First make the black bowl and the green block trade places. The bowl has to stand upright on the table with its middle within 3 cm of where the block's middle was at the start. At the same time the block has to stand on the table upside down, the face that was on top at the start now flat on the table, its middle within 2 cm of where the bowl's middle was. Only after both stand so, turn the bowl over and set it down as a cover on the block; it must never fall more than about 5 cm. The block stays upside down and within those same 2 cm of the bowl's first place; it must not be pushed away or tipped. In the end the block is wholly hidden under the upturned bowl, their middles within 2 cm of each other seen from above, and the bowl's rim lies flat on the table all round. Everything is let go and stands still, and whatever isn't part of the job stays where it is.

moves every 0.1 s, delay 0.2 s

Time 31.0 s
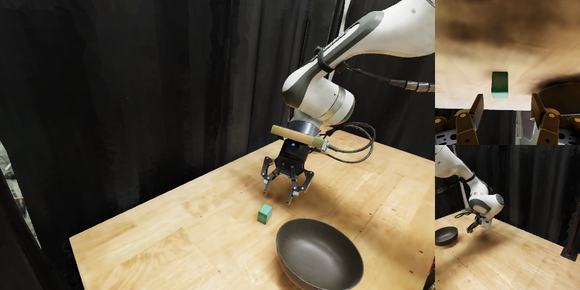C529 R542608368460570440583499444063e616479334

R490495503497501503500
R490495503497501503500
R492496503497502502500
R496499502
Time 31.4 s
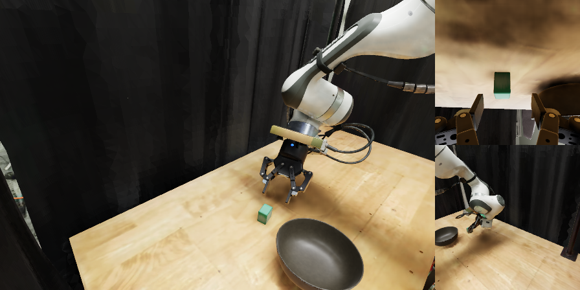C529 R541608368459569440583499444063e616480335

R499500501
hold
hold
hold
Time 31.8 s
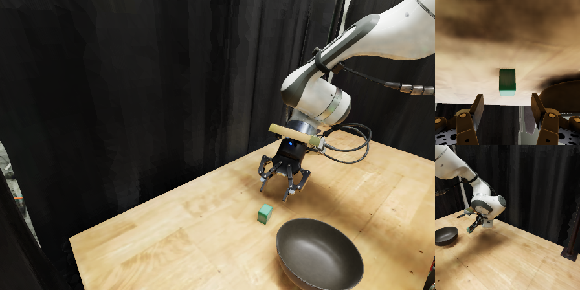C529 R540607369457567439582500443063e616481335

hold
hold
hold
hold
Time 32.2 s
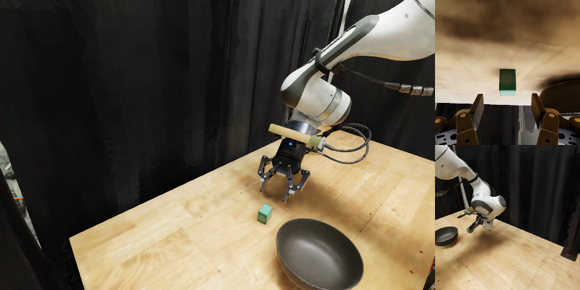C529 R540607369457566439582500443063e616481336

R499502498
R498504497
R496509493
R493514489
R494514491
R494517491
R495517492502502499500
R495516494503502499500
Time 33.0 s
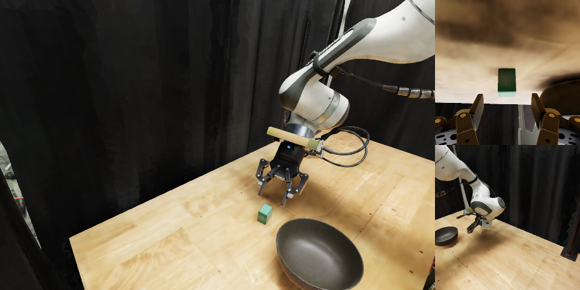C529 R538609366457565437582499443063e615482336

R496515494503502499500
R497514494503501499500
R498512494
R498512495
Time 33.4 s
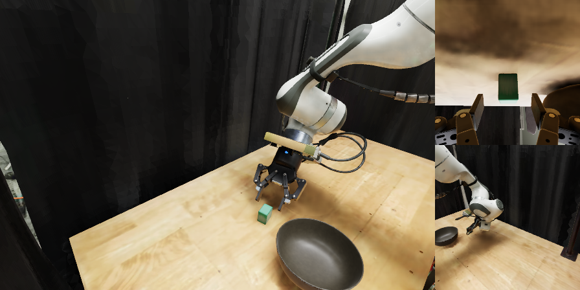C529 R536612364457565438581498442063e614483336

R498513494
R499512495
R499511496
R500509497
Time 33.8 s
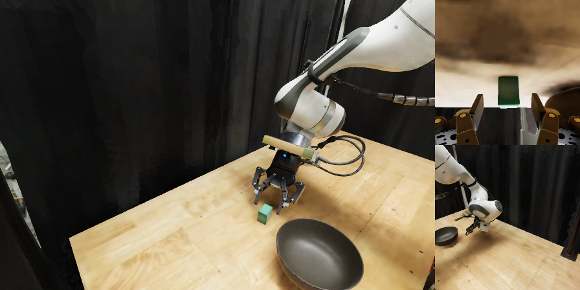C529 R535613363457565438581498442063e613484336

R501508498503500500500
R501507499503500500460
R502507499503500500460
R502506499503500500460
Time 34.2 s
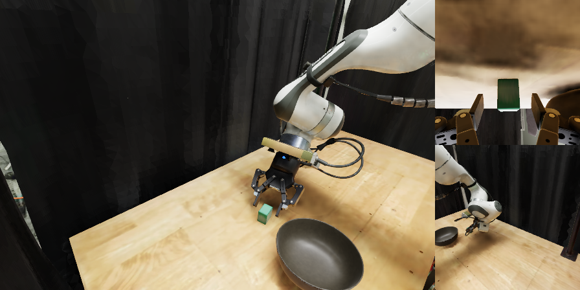C529 R535614362457565438581498442062e613485336

R502506499503500500460
R501504498502499500461
R501501499501499500471
R501501499501500500472
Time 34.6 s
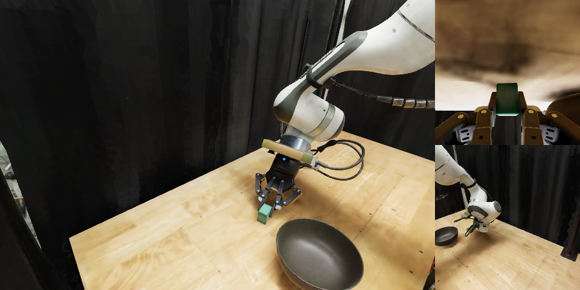C529 R535616362457566439581499441029e613485336

R502501499501500500472
R502501499501500500472
R502501499
R502501499
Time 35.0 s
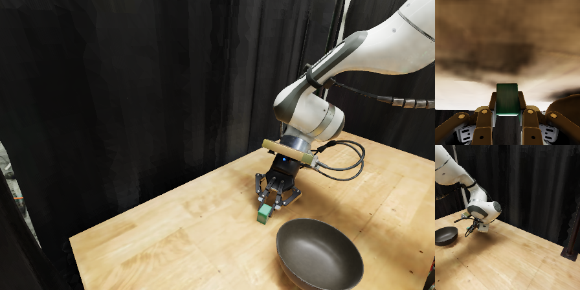C529 R535616362456566439581500441028e613485336

R502501499
R502501499
hold
hold
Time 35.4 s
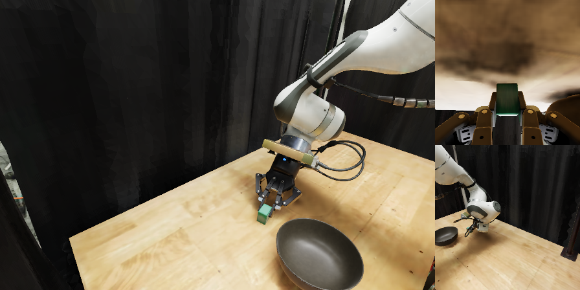C529 R535616362456567440581500441028e613484335

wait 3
R501497500500500498490
R501494500501501496490
R502486501503504492490
R503479501504506488490
R507473502506509483490
R510467503507511480490
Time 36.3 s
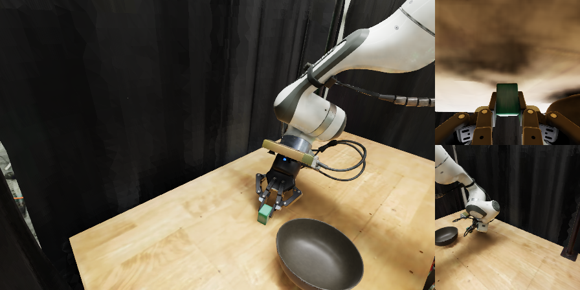C529 R535615362457569442580499440028e612482334

R514467503508512478490
R517469503509513477490
R520473503509513476490
R521477503508514476490
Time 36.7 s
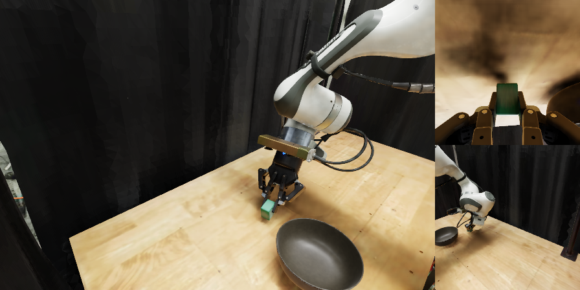C529 R538611363466580451573490432028e611475326

R521480504508514477490
R521482505509515477490
R521484505509515477490
R520485505509515477490
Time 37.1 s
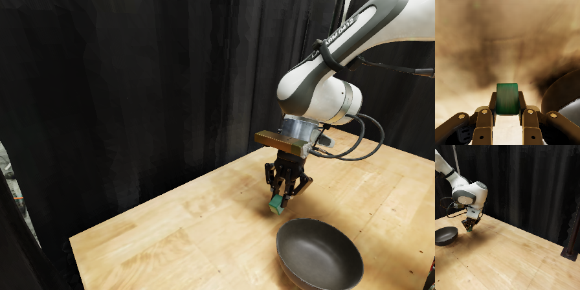C529 R544608364481591463561481423028e610468317

R519486505509515477490
R519486506510515478490
R519488506510515478490
R519488506509515477490
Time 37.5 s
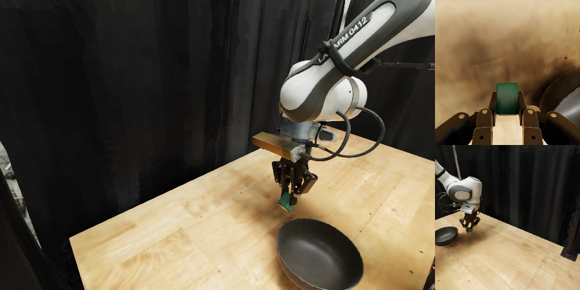C529 R551606365498596473545477414028e609466311

R519489505509515477490
R520490506509515476490
R519492508509515476490
R518494510509515475490
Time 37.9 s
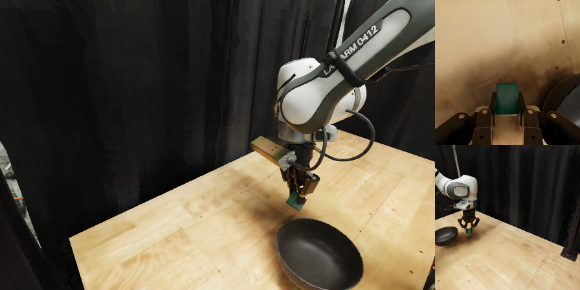C529 R557605365515597482529478407028e606465306

R517497513510515475490
R516499515511515474490
R515501515511514474490
R515502516511514473490
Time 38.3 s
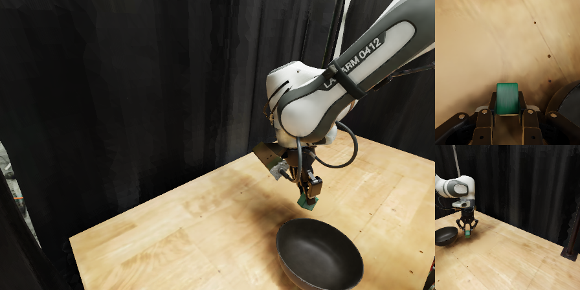C529 R564605364534593486512481402028e602467303

R513502516511514474490
R512502517511513475490
R509504516510511479490
R506505515509509482490
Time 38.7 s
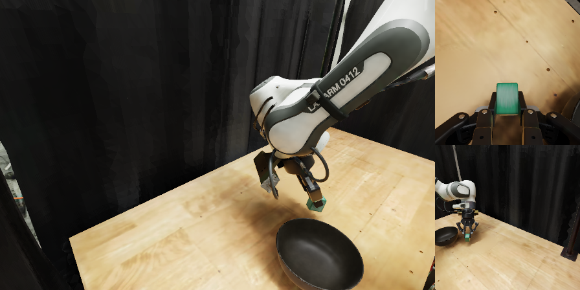C529 R571607365552584488495489401028e595473302

R502506514507506486490
R499506513505504490490
R496505512504502493490
R495504510503502494490e488520500
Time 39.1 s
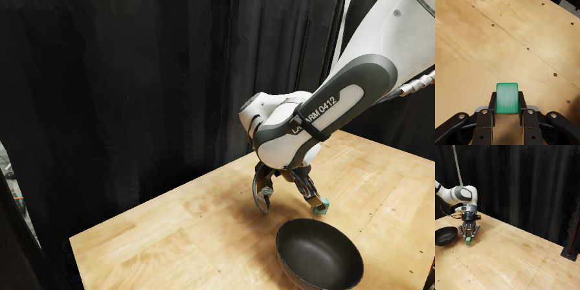C529 R574611366562578488487496401028e589481302

R495502509503502495490e489518499
R494502508503502496490
R492504505502502497490
R491503504501503498490
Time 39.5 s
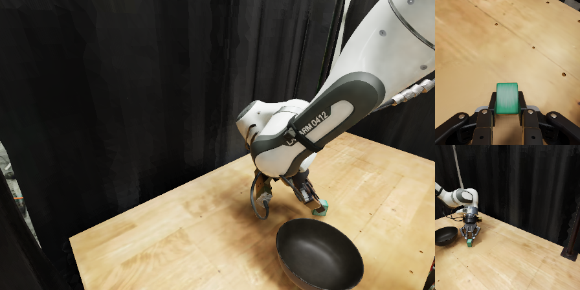C529 R575614368565576490487498401028e587484302

R491503505501503498490
R491505505501503499490
R491505505501503499490
R491505505501503499490e492515501
R491505505501503499490e492515501
R491505505501503498490
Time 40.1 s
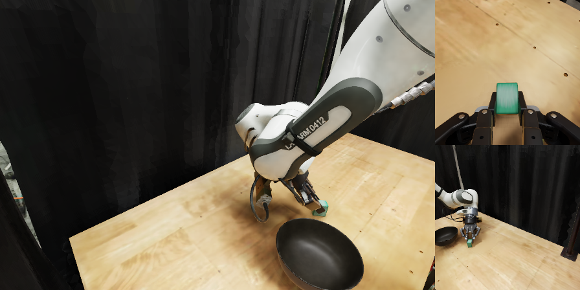C529 R575614368566575491487499401028e586485301

R491505504
R491505504
R491504504
R492505504
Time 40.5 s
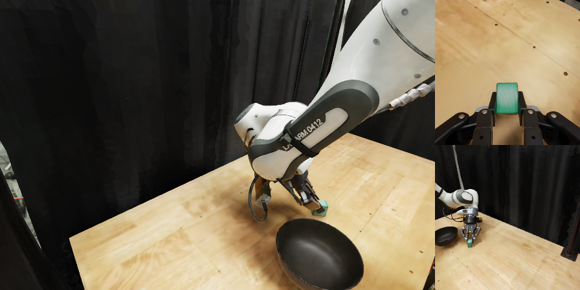C529 R575614368566574490486499401028e585486301

R492505504
R492505504
R492505504
R492505504
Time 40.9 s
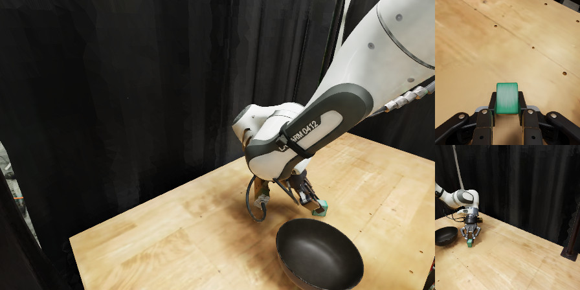C529 R575614368567573489485499401028e585488301

R492505504
R492505504501500501526
R492505504501500501526
R492505504501500501526
R492503505501500501518
R492499504501500502508
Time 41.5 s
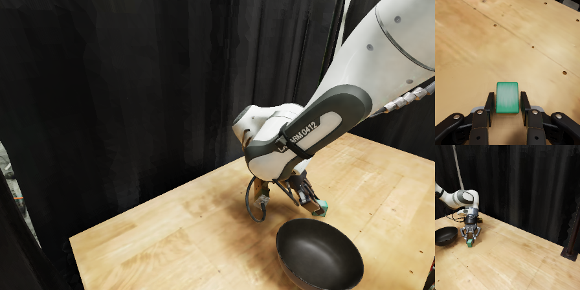C529 R575615368567573489485499401041e584488301

R494495503
R496494501
R499494500
R501495499
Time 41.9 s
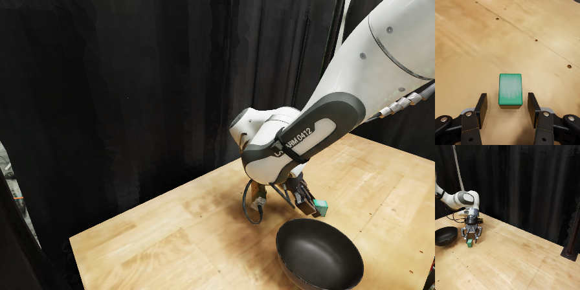C529 R573617369567574490486500401054e583490301

R502496498
R502496497
R502497496
R501493496
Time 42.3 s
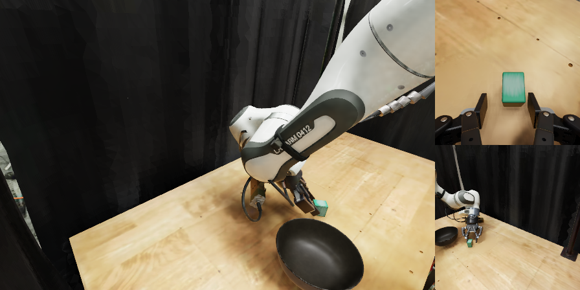C529 R573616370566574490485500401054e584490302

R500490495
R498481496
R497472497
R497464496499497499500
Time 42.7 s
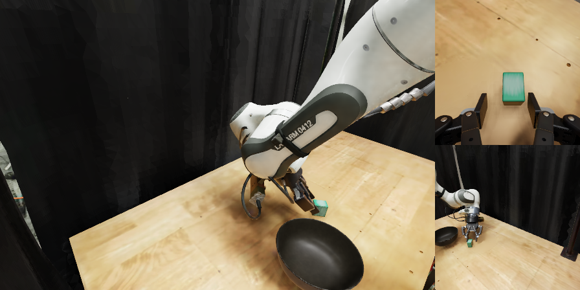C529 R572614370565575490485500401054e585489302

R497459496498494500500
R500463494497487501500
R504468492496482503500
R508477488495477504500
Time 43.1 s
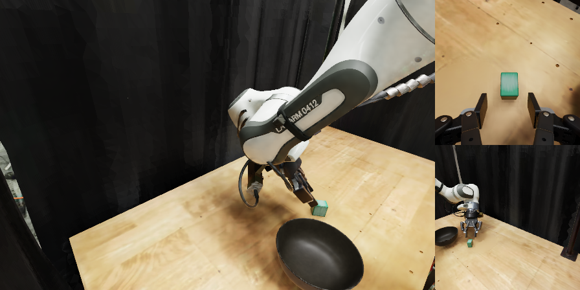C529 R569606370563577490486499401054e587483301

R510484488495473506500
R511488487494471507500
R512490486494471508500
R512491486493471508500
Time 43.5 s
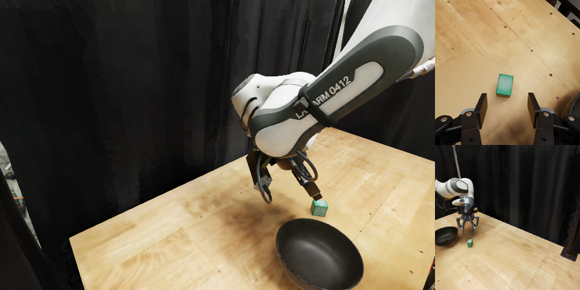C529 R568600367560580498505494400054e593474297

R511491486493471509500
R510492486493471509500
R509492486493470509500
R509492485493470509500
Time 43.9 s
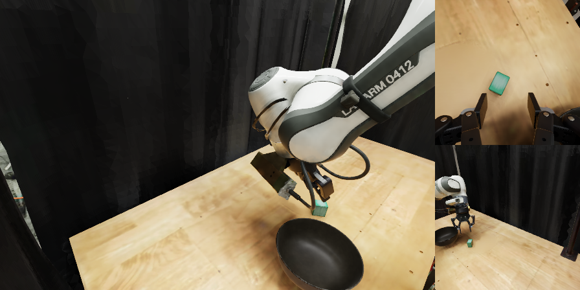C529 R569598364552585508531490406054e600465293

R508493484493470509500
R507494484493471509495
R507494484493471509495
R507494484494470509500
